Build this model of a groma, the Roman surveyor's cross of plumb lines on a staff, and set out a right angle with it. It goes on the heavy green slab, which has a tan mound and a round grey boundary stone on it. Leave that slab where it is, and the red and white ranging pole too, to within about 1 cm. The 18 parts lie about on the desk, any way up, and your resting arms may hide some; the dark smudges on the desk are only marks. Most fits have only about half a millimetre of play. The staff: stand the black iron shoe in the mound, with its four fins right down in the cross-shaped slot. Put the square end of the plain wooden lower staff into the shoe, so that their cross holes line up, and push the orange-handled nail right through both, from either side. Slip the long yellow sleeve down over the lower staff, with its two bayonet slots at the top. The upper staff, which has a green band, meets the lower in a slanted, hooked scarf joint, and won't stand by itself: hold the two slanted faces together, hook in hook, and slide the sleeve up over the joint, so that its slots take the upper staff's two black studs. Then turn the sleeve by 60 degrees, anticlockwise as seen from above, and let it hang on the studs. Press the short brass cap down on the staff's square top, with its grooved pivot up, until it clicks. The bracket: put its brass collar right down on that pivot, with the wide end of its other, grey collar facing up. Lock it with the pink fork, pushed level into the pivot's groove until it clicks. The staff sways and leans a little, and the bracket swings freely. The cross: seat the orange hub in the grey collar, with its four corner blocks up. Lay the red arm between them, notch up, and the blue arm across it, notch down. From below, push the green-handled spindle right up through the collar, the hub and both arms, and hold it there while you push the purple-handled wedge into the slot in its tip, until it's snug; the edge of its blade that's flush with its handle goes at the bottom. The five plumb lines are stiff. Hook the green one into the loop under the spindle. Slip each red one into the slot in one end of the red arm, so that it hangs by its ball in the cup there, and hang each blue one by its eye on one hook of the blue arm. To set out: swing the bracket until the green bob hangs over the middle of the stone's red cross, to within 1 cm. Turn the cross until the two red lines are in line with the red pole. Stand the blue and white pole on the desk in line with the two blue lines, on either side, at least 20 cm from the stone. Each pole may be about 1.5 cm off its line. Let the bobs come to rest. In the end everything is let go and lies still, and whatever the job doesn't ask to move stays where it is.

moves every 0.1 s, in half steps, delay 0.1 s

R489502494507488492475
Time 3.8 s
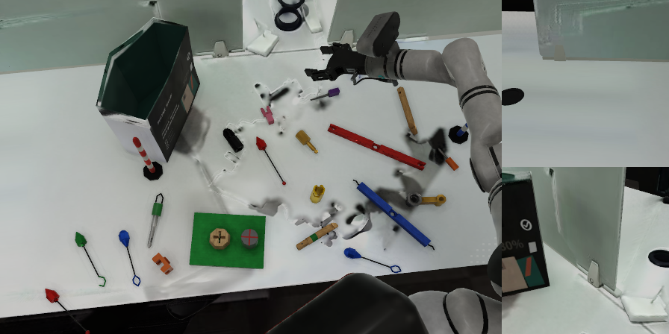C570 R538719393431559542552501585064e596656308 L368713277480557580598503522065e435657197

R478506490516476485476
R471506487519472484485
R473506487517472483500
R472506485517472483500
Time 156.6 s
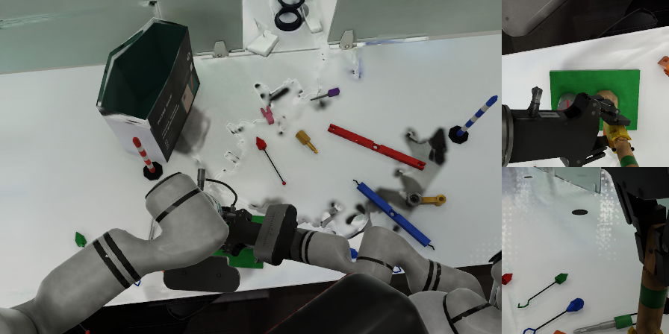C570 R484722299419552527532500595025e601677259 L486697299501597526400499505015e445613244

R501486503e506498519
R501486503e507498522
R499488502
R499490502
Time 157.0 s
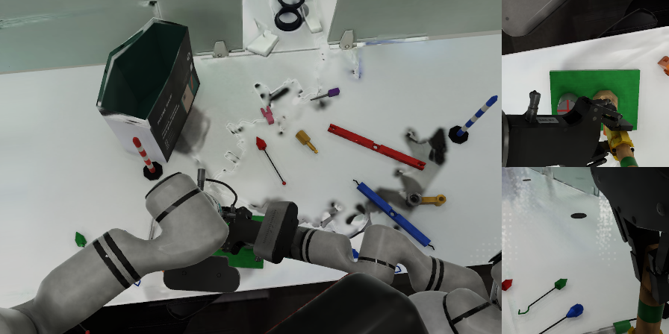C570 R484719299419551527532500595025e602677261 L486697299501597526400499505015e445613244

R500488500
R501486503
R501486503e504498519
R501490503e504498519
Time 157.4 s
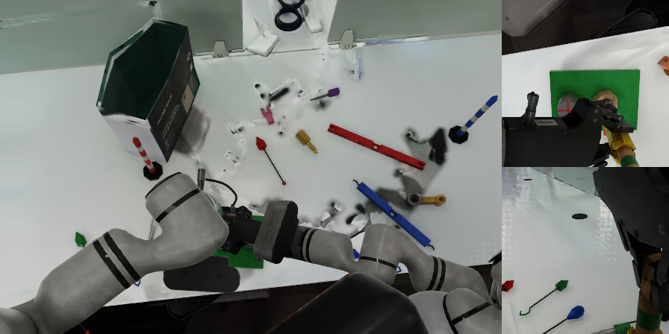C570 R484717299419551527532500595025e602677262 L486697299501597526400499505015e445613244

R500496500
hold
hold
hold
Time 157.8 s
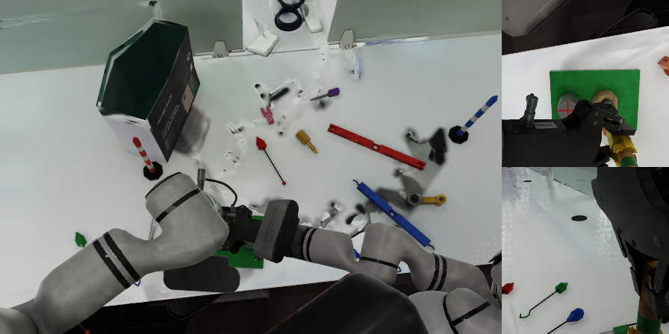C570 R484716299419551527532500595025e602676264 L486697299501597526400499505015e445613244

hold
R500500500500494500500
R500500500500486500500
R501500503500482500500
R501500503500480500500
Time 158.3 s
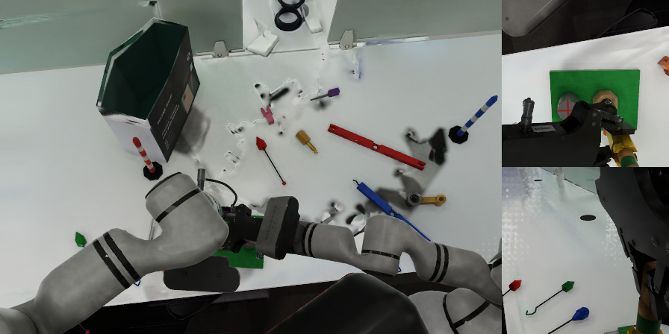C570 R484716299417551524527500596025e604675269 L486697299501597526400499505015e445613244

R501502503500480500500
R501502503502482501500
R502502501502482501500
R502502501500480500500
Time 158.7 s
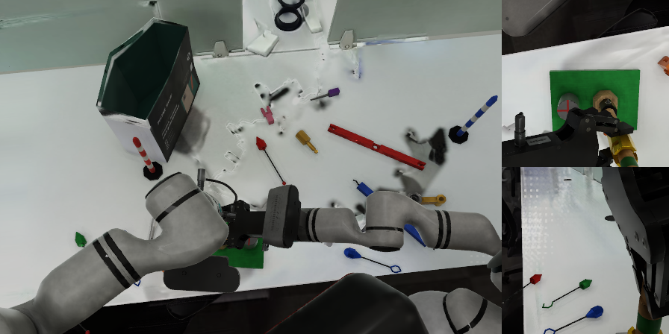C570 R484716299414551510512500599025e607668287 L486697299501597526400499505015e445613244

R502502501501480498500
R501502503501482498500
R501502503500482500500
R501500503500482500500
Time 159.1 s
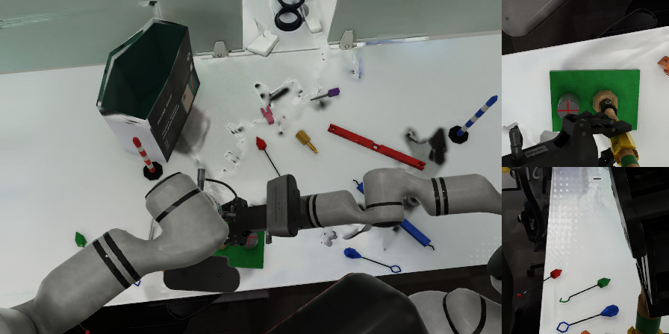C570 R484716298414551498498500600025e605657302 L486697299501597526400499505015e445613244

R501500503501482498500
R501500503501482498500
R501500503502480501500
R501500503502480501500
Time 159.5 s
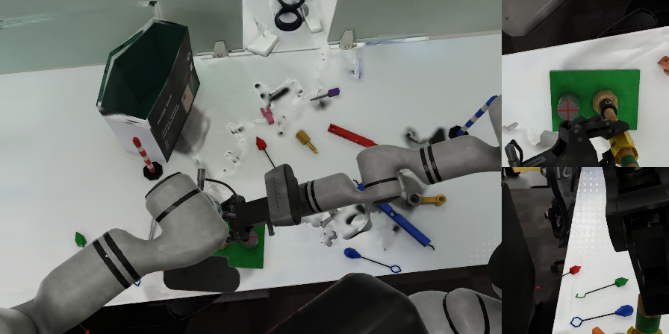C570 R484716298415551488486500599025e599646314 L486697299501596526400499505015e445613244

R499498502503482499500
R499498502503482499500
R499500502502480501500
R499500502502480501500e469488508
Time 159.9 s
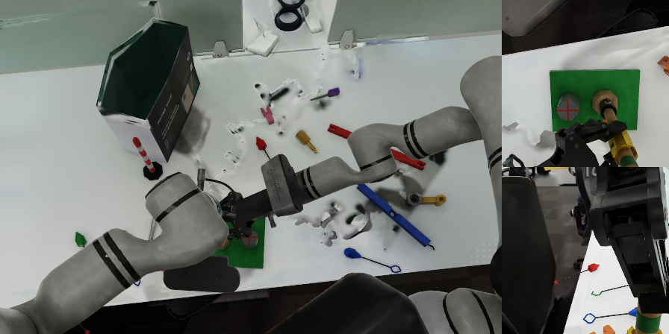C570 R484716298417551477473501596025e588634321 L486697299501596526400499505015e445613244

R498498499502480501500e480498503
R499500497504478501500
R499500497502480501500
R499500497502480501500
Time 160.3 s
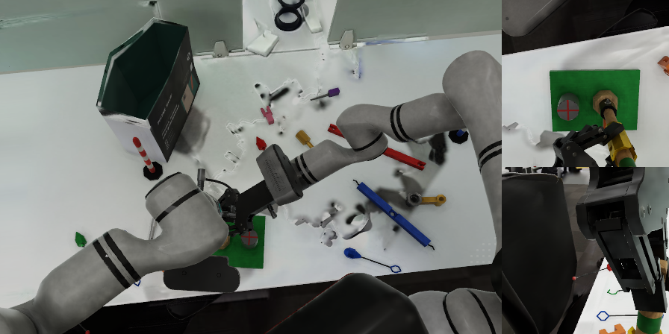C570 R484716298422551464458501591025e581632323 L486697299501596526400499505015e445613244

R499500497502480501500
R499500497500480500500
R499500497499480502500
R500500496501480503500
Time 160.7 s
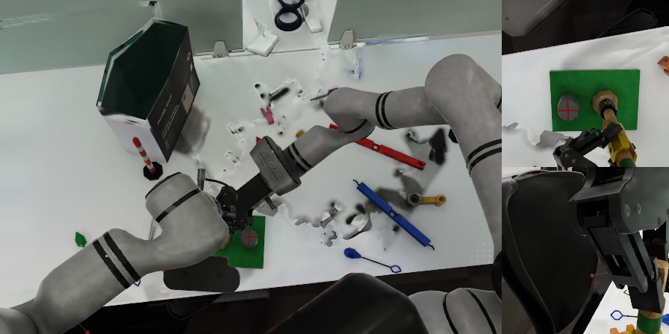C570 R485716298428551453446501584025e575633322 L486697299501596526400499505015e445613244

R498500495500480500500
R497500497500480500500
R498500495500480500500e470534484
R500500496500482500500e467538479
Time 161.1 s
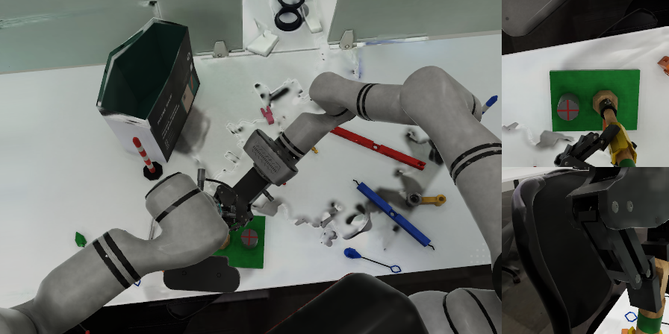C570 R485716298435551444434500575025e568637320 L486697299501596526400499505015e445613244

R502506494500492500500
R498506495500502500500
hold
Re505510498
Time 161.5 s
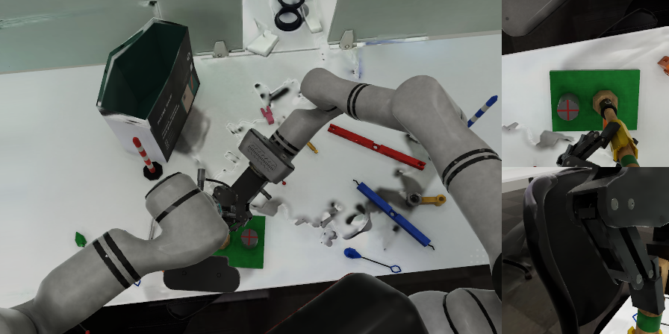C570 R485716297438551441431500572025e566641319 L486697299501596526400499505015e445613244

Re501510496
hold
hold
hold
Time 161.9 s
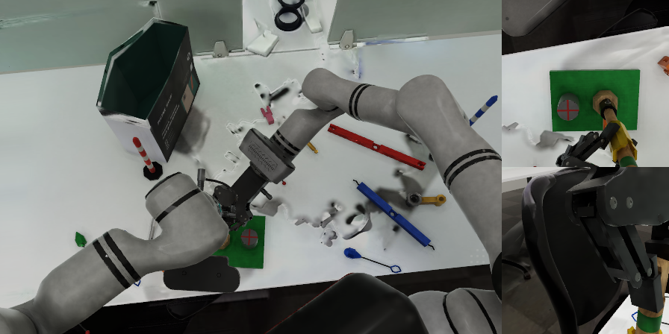C570 R485716298438552441431500573025e567641319 L486697299501596526400499505015e445613244

R500500500499500502515 L500500500500500500510
R500500500499500502515 L501500498500500500510
R499500502498500499510 L501500498500500500507
R497498501
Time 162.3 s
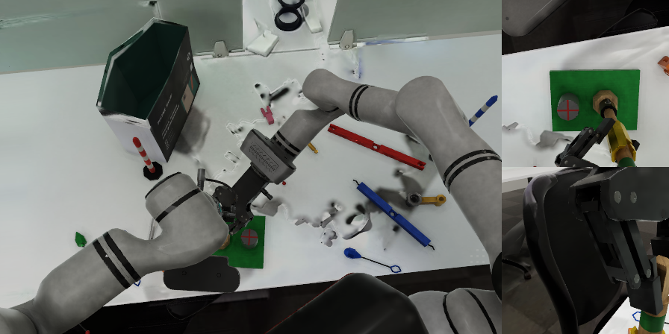C570 R485717298438551441431500573038e567642318 L486697299501596526400499505024e445613244

R496498499
hold
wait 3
R513488511 L500480496
R525478524 L499462491
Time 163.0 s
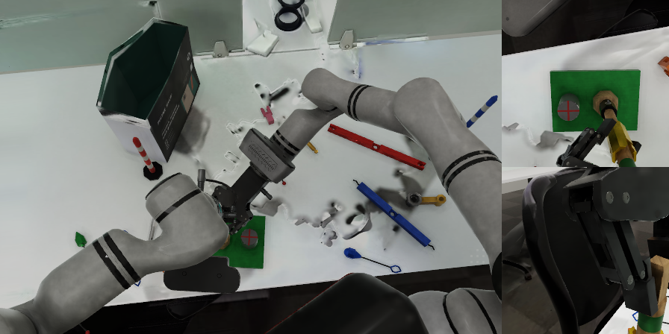C570 R485716298438551440431501572039e566642318 L486696299501597526400499505025e445612244

R530474535 L500452489
R530476533 L498452489
R538498534502516501500e578498508 L498472495
R547520535502532501500e617506502 L498492499
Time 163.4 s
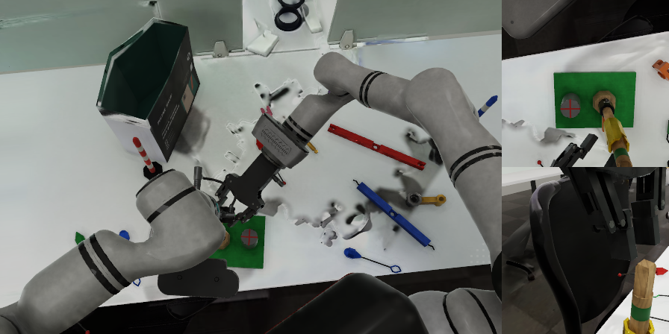C570 R490712302438551440431501572039e569639320 L486688297501597526400500505025e444608243

R560538538503538497500
R558534539501540498500
R554530538500540500500
R555532536501538498500
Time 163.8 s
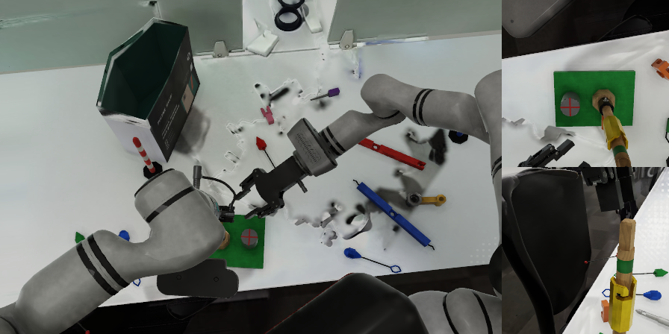C570 R500717309424550460453500588039e594640318 L486687297501596526400500505025e444607242

R553530535501538498500
R554530533501540498500
R556532532500540500500
R556532532498538499500
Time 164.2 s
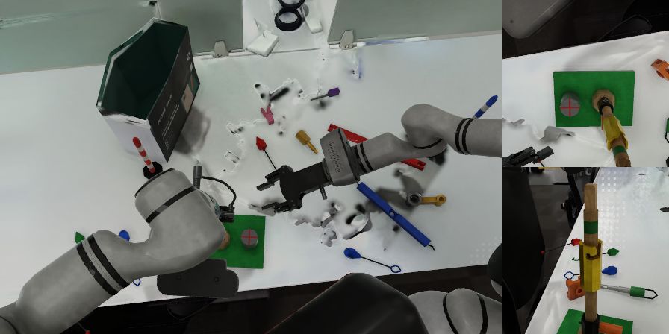C570 R510723315416551482479499598039e610643310 L486687297501596526400500505025e444607242

R555534530499538497500
R550530526500538500500
R553532524498538499500
R553532524496538499500
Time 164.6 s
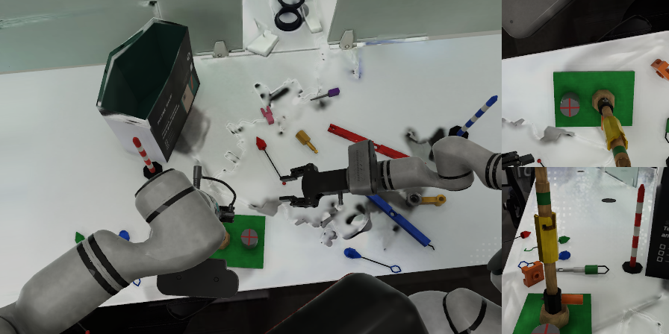C570 R521729322414551506506498600039e620648297 L486687297501596526400499505025e444607242

R552532526497538501500
R552532526499538502500e519538411
R553534524498538499500
R554534522498538499500
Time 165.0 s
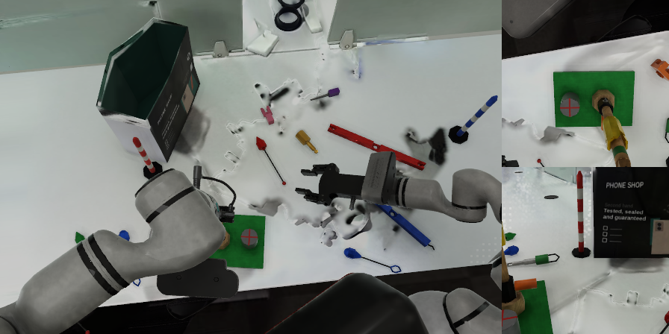C570 R530734327417550526529499596039e625654283 L486687297501596526400499505025e444607242

R552532522498538499500
R551532524498538499500
R547530522497536501500
R540526518497530501500
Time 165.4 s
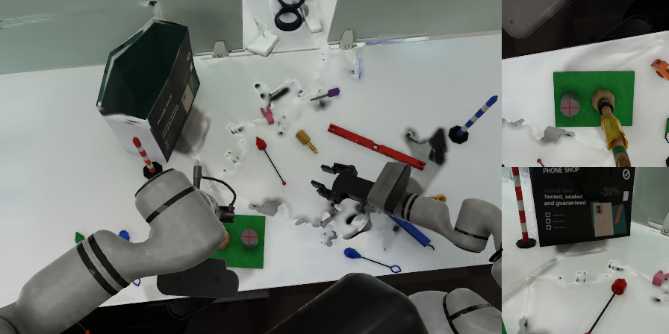C570 R541741334429550549556499583039e624661266 L486687297501596526400499505025e444607242

R534522513500524500500
R519512507500514500500
R516512504497510501500
R520510510500512500500
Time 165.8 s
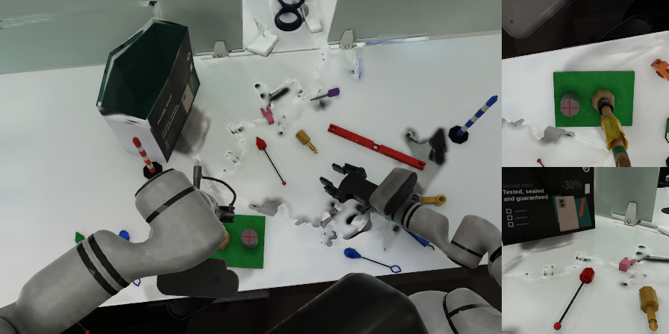C570 R547744336436550558567499574039e621665258 L486687297501596526400499505025e444607242

R521510508501512498500
R513510505498510499500
R515510506498510499500
R517510506500510500500
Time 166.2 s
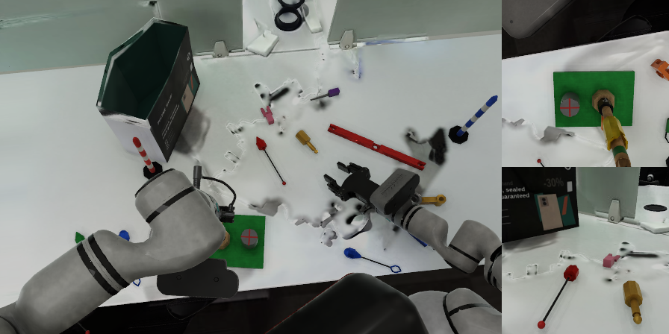C570 R549746338441550563572499569039e618667255 L486687297501596526400499505025e444607242

R518510505500510500500
R511506504500508500500
R506504502
R504504500
